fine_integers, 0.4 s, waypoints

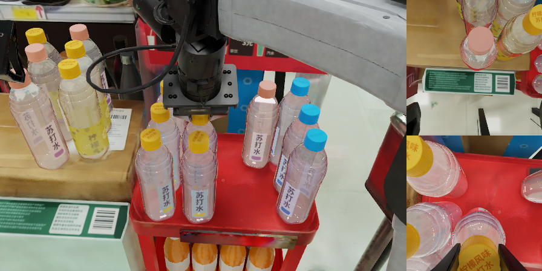R 334 -2 194, 38 1 -92, 2 -100 0, 30. L 281 278 306, 47 -1 -88, 1 -100 1, 98. Camera -85 1 551, 72 -2 -70, -1 -100 1
33419,-184,19421,-30770,-285,-6132,2997,28076,27770,30580,30401,110,7638,9811

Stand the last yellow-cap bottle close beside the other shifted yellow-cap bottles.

33850,-97,19438,-30797,-141,-6334,1766,28073,27762,30586,30396,109,7637,9820
